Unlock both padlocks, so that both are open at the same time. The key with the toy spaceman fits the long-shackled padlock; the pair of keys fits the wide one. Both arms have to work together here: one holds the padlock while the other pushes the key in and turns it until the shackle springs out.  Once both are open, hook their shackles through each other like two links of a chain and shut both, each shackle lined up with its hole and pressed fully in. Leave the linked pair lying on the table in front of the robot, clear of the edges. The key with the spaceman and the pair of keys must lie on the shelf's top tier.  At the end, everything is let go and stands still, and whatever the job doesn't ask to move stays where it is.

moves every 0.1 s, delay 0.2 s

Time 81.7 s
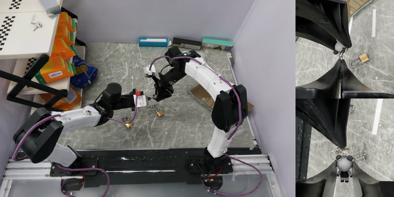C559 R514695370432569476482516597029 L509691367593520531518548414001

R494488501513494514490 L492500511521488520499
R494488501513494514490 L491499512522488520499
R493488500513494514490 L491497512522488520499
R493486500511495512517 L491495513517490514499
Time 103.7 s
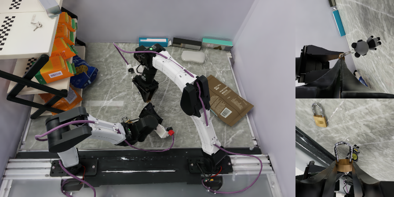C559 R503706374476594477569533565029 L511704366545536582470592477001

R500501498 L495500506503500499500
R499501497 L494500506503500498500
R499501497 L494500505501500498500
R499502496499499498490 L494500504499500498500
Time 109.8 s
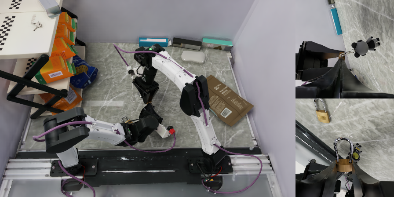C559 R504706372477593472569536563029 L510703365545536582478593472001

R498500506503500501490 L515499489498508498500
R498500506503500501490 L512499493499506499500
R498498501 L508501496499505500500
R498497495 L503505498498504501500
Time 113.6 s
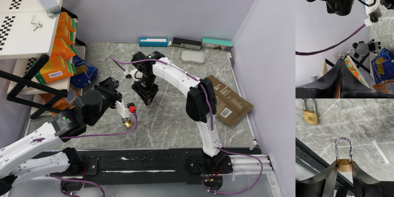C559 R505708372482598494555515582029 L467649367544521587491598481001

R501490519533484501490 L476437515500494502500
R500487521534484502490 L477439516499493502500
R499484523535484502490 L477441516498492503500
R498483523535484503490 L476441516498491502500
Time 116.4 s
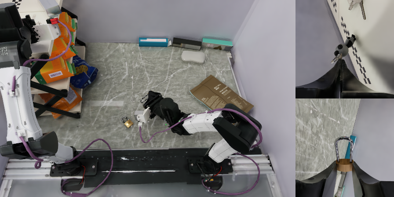C559 R507707381436535569476406525029 L388617387462540584514592463001

R502486504505502505490 L501505500
R501487504504501504490
R500489503503501503490 L501498499
R500493501 L501498500
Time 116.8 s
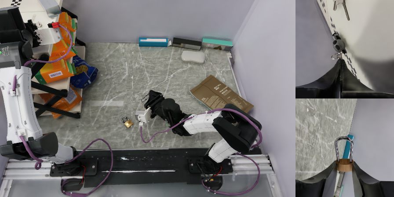C559 R508705382436531570478405522029 L387620387463544582516590459001

R500496500 L501497500
R500497500 L501497500
L501497500
L500497500
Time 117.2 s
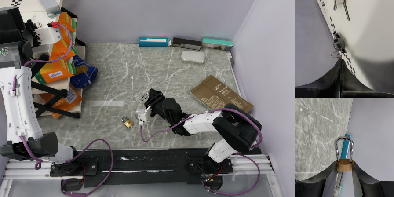C559 R507704382436529571480404521029 L387621387463544582518590460001

L500497500
L500497500
L500497500
L500497500
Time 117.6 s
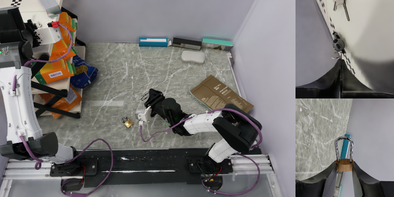C559 R507703382436529571480404521029 L388621387463544582518590460001

L500497500
R500502500 L500498500
R500502500
hold
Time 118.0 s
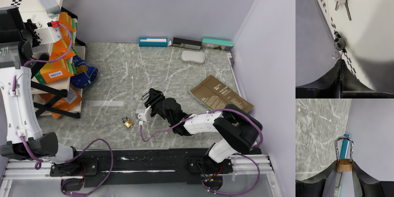C559 R507703382435528571480404520029 L388620387463543582518590461001

hold
hold
hold
hold
hold
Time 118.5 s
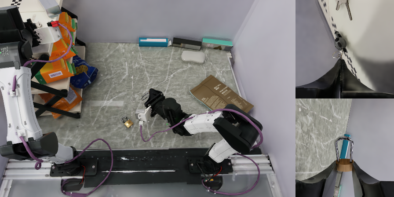C559 R508703382436529571480404521029 L388620387463543582518590461001

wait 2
L500500500499500501517
L500500500499500501517
L499500500499500501515
hold
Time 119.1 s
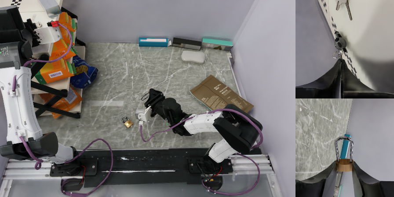C559 R508703382436529571480404521029 L388619386463543582518590461016

L499502501
L500502501
L499502501
L499502501
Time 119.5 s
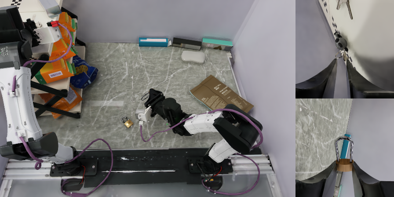C559 R508703382436529571480404521029 L388619386463543582517590461017

L499502501
L503493497
L505483491
L522474484502500492495
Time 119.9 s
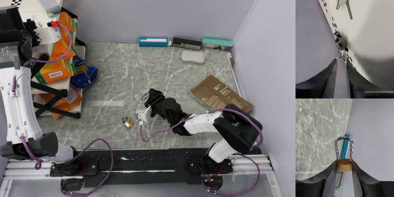C559 R508703382436529571480404521029 L388619386463543582517590460017

L539472478503501485495
L563488480505503474493
L574506482505503465500
L579523484503503459495
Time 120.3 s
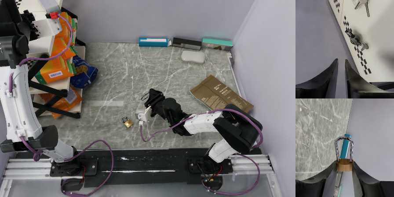C559 R508703382436529571480404521029 L397606383469538587522592468011

L579520484505501456500
L577514482505498456493
L576512482502497456500
L572519485498496460500
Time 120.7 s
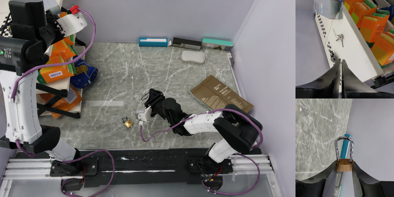C559 R508703382436529571480404521029 L425611380493542590550580466000

L569527488495495465500
L563541492489495474500
L560549495485496480500
L553553496482496486500
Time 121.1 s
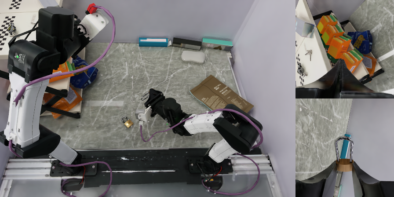C559 R508703382436529571480404521029 L448618376509547588571559461000

L552561498479498491500
L553570498475500496500
L553577496472502499500
L553577492471503499500
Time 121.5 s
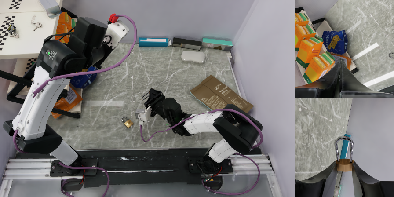C559 R508703382436529571480404521029 L463634376513561579576545453000

L553577489470504500500
L552577486470505500500
L552576485469505500500
L551576484469506501500
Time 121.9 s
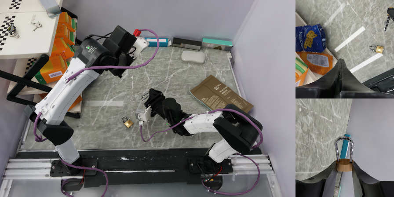C559 R508703382436529571480404521029 L479655377515579560573531439000

L552575483469506501500
L547568483472505500500
L543559483475505499500
L531545484482503497500
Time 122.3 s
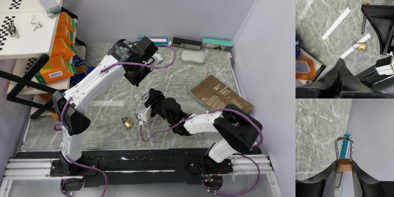C559 R508703382436529571480404521029 L494680376515593533568515429000

L523536486487502497500
L515527488492501497500
L510525488494500498500
L506520489495500499500
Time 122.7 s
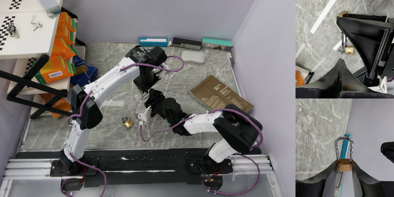C559 R508703382436529571480404521029 L501692375517596521567504426000

L505513490496500499500
L505505491497500498500
L504504491497500499500
L502504490497500499500
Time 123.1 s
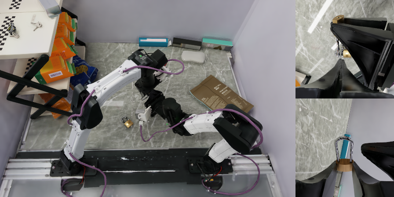C559 R508703382436529571480404521029 L502696375517597519567503426000

L501504489496500500500
L501504490497500500500
L501500493
L499499495
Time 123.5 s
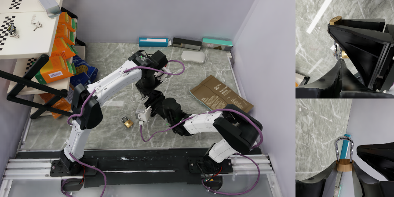C559 R508703382436529571480404521029 L503697373517597517567502425000

L498497498
L498496500
L499495500
L499495500
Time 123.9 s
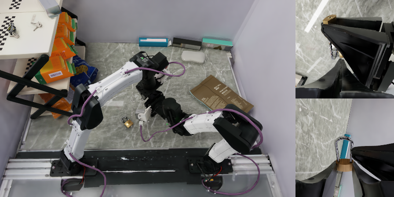C559 R508703382436529571480404521029 L503698372517597516567501426000

L499495500
L499496500
L499497500
hold
hold
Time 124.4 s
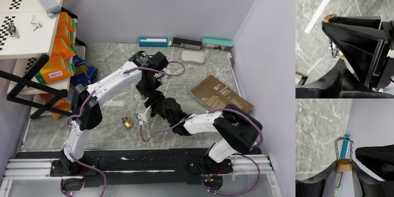C559 R508703382436529571480404521029 L503697372518597517567501426000

hold
L498503501
L498506501
L497508502
L497509503
L498508506
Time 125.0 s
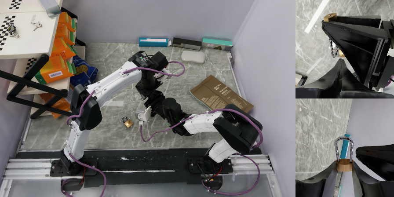C559 R508703382436529571480404521029 L502698371517597516567501426000

L498507508
L496506511
L495505513
L493505515
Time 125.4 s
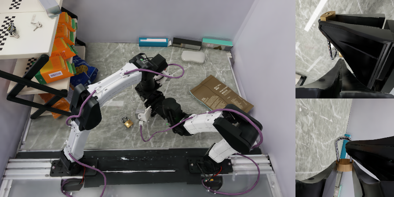C559 R508703382436529571480404521029 L502700371516598515567500426000

L492505516
L494504512
L496504511
L496505511
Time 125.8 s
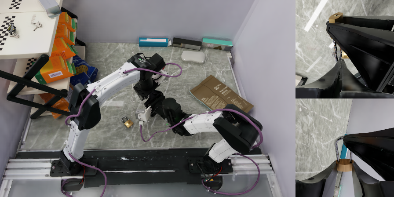C559 R508703382436529571480404521029 L500701373516597516568501426000

L496506510
L495507510
L496506510
L497505510
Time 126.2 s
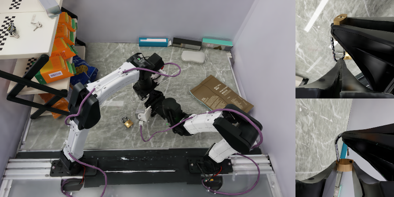C559 R508703382436529571480404521029 L499703374516597515567501426000

L498504509
L498503507
L498503506
L498502506
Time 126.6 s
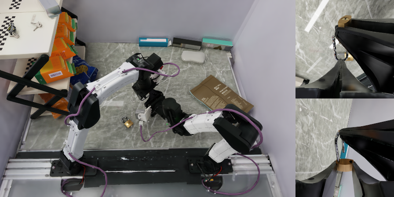C559 R508703382436529571480404521029 L499704375516597516567501426000

L499501506
L498501506
L499501505
L499501503
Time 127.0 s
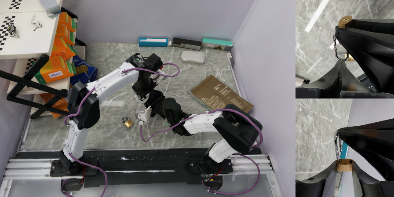C559 R508703382436529571480404521029 L498704376517597516567501426000

hold
hold
hold
hold
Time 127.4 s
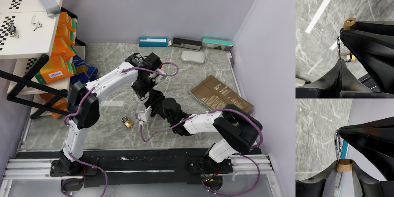C559 R508703382436529571480404521029 L498704377517597517567501425000

L500489500
L500479500
L495467495501500498514
L491459491503500496507
L482467483504499494523
L477472479506499493514
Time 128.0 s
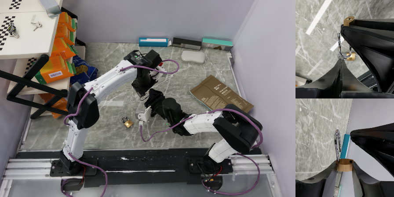C559 R508703382436529571480404521029 L498698377520596518566501425010

R502498496 L478485480506499493535
R505496492500499501490 L486493488506499493522
R514490481501496502490 L492500493506499493536
R522484469502494503490 L491504493506499493522
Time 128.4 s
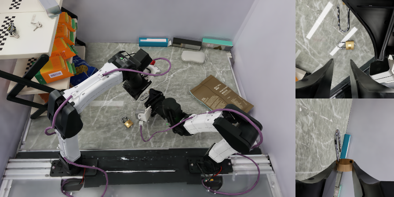C559 R508703382436529571480404521029 L490689368527593524567501425043

R518483468502487504490 L489503491507498492531
R506484475503481504490 L487498490509498490516
R494490484503476504490 L486495488511498487511
R487496484502473503490 L484496486512498486500
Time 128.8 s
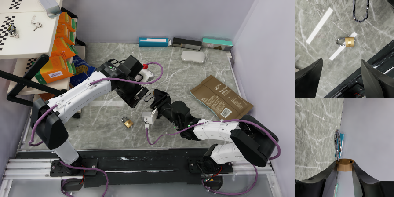C559 R513692377429518568487402513029 L484690363531590529567501426079

R482492481504468505490 L481514483514498483500
R478483479506465508490 L481529483516498481500
R478481480503467510490 L493546494513498485500
R478481480499470511490 L509550509511499488500
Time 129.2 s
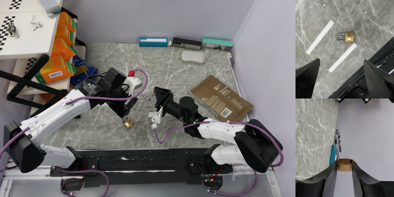C559 R511689376416513552489401508029 L474694353542581540568500427079

R482482482487478514490 L523543523508499491500
R487486485475486516490 L525540526506499493500
R492494488471492514490 L522529522504499495500
R495498490471495511490 L520517520505499494500
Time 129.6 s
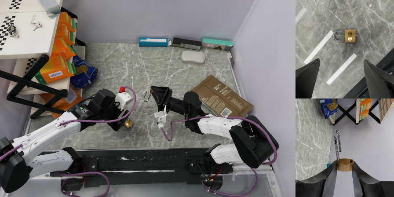C559 R507685373406506534499401513029 L473712352547577544569500427079

R498499492460497514490 L516507516504499495500
R499499494448498517490 L511505511502499497500
R499501495435499520490 L508504507
R499505494426499522490 L506505505
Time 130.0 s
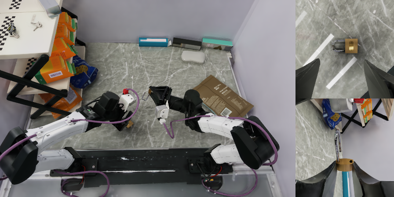C559 R506683372405503531511410542029 L477715356550573548569501427079

R498508491421498523490 L505506504
R498510490418498524490 L505507504
R498511489416497524490 L504505503
R497512490415497524490 L503501502
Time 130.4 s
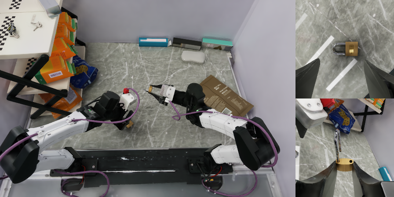C559 R506682373405501531528456586029 L477716357550573548569501427079

R497511489415497524490 L502498502
R497507488416497524490 L501497502
R497503489419497525490 L501498501
R497499490422498525490
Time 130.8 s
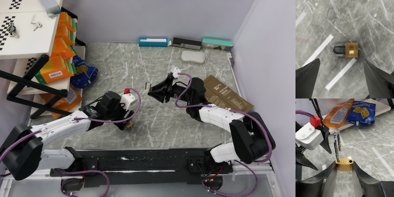C559 R506685373405504531530534589029 L478717357549573548569500428079

R497496491429498523490
R498494492436498522490
R498493493446498519490
R499494494453499516490
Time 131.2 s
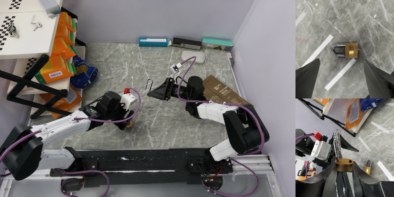C559 R506686372405505530519587545029 L478716357549573548569500428079

R500497494463499512490
R500499494471498509490
R501502494480498506490
R501505494487498503490
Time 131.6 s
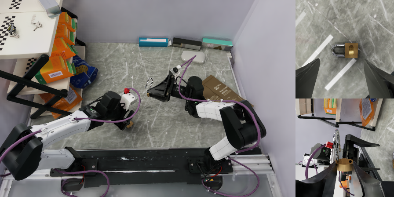C559 R505683372405503530506599510029 L478716357549573548569500428079

R501506494492498502490
R501506494494498501490
R502507494495498500490
R502508494495498499490
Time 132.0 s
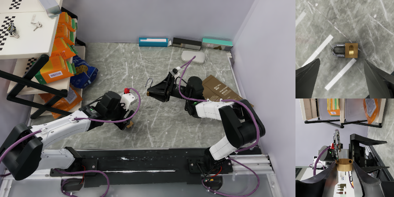C559 R505682372404502529503600503029 L478716357549573548569500428079

R502508494496499499490
R501507496497499499490
R500505497
hold
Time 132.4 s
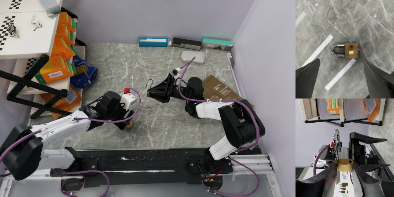C559 R505684371404503528503600499029 L478716357549573548569500428079

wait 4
L503510502501501500500
L507520504
L507520503
L507526501
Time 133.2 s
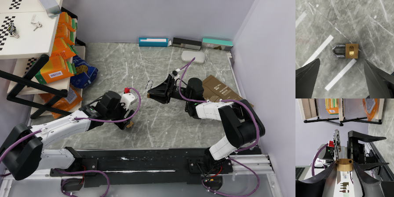C559 R505684370404503528503600499029 L479717358550572549570500428079

L505527498
L505527497
L502528496
L501523495
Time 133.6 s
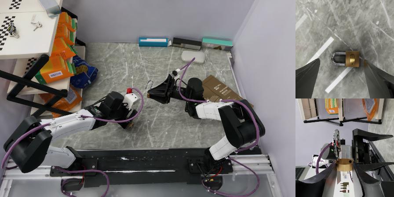C559 R505684370404504528503600498029 L481722360550572549569501428079

L499521494
L498518493
L498518493
L498519492
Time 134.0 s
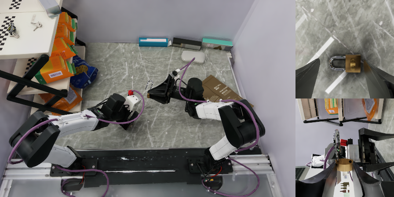C559 R505684370404504528503600498029 L482725361550571549569501428079

L497521492
L496522491
L496519491
L496515491
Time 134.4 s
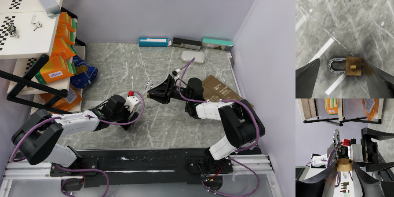C559 R505684370404504528503600498029 L482728361550571550569501428079

L496512491
L496512491
L495513490
L495513490
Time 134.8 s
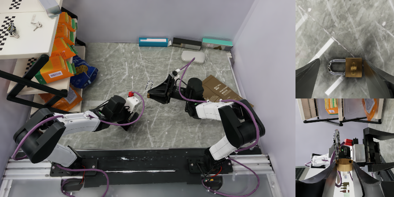C559 R505684370404504528503600498029 L483728362550570550570501428079

L495512491
L498507495
L500502498
hold
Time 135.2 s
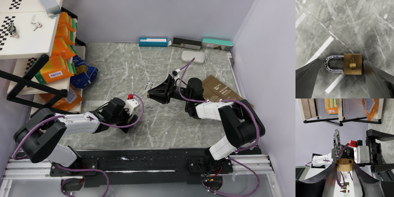C559 R505684370404504528503600498029 L481731359550572548569501428079

hold
hold
L499500500500500499481
L499500500500500499481
